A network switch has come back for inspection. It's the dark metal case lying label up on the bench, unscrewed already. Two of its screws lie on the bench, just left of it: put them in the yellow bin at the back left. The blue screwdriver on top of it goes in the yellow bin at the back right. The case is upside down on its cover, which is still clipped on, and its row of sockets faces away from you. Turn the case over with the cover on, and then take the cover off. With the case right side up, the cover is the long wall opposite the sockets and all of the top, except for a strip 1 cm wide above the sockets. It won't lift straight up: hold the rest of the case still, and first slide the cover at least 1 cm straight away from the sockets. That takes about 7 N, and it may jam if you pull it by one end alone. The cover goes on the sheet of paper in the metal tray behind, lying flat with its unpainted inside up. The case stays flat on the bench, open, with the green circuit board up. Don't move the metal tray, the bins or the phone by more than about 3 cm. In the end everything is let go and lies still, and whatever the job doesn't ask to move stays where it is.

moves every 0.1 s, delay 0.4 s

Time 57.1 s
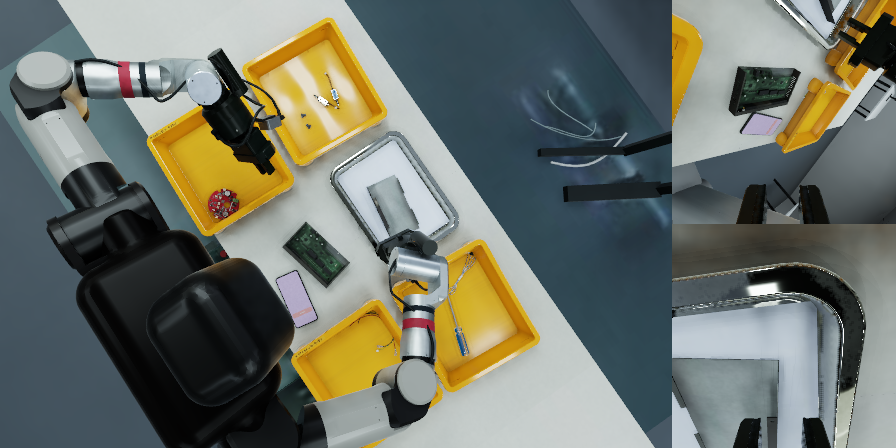C589 R538790244490597524409500459019e531697174 L459747286543564437573434482015e373682313

R498472465e498482461
R497482477
R499489485
R499495494
R500498498
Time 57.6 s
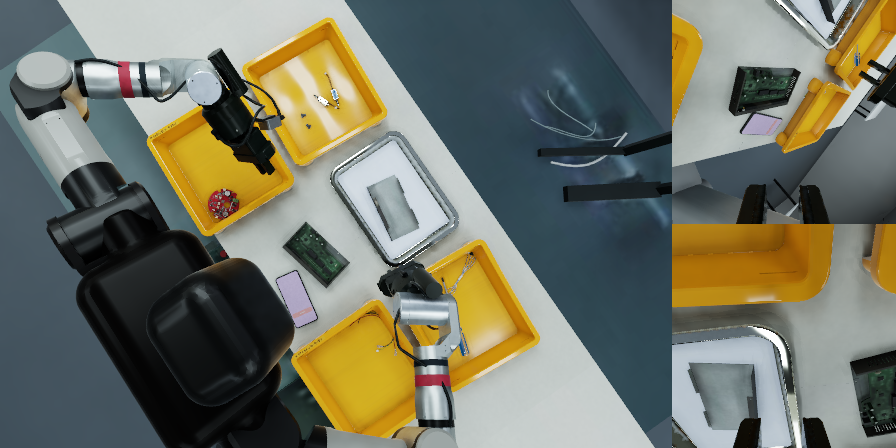C589 R538773225490597524409501459019e536684152 L459747286543564437573434482015e373682313

hold
hold
hold
hold
hold
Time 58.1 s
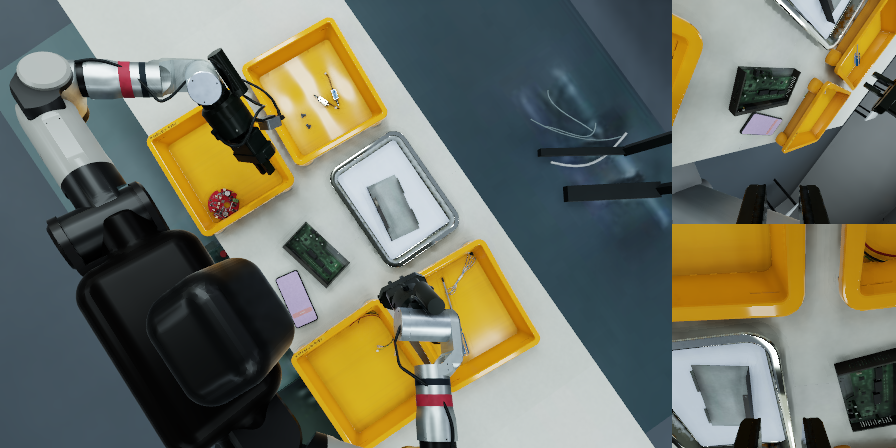C589 R538768218490597524409501459019e536679144 L459747286543564437573434482015e373682313

hold
hold
hold
hold
hold
